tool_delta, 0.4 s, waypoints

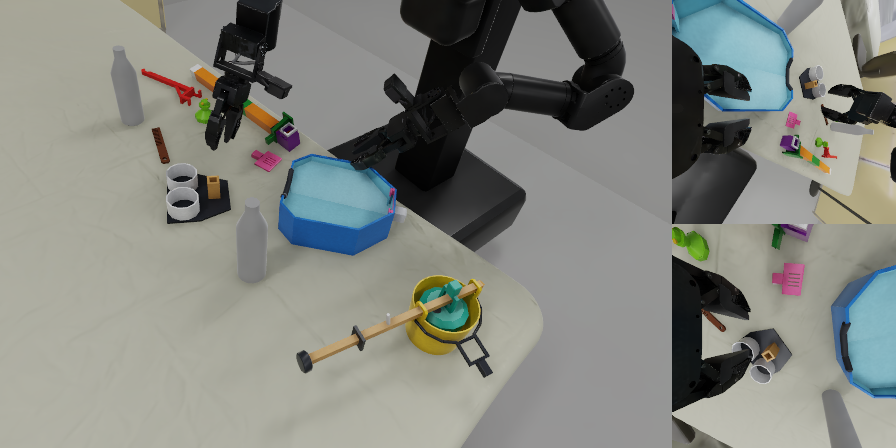R -184 760 957, -19 94 -28, -29 -32 -90, 58. L 146 755 955, -70 71 10, 14 0 99, 36. Camera 865, 9 72 69, 99 -13 0

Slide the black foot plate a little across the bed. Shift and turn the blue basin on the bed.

R526544527517486449499 L500500500500500500499
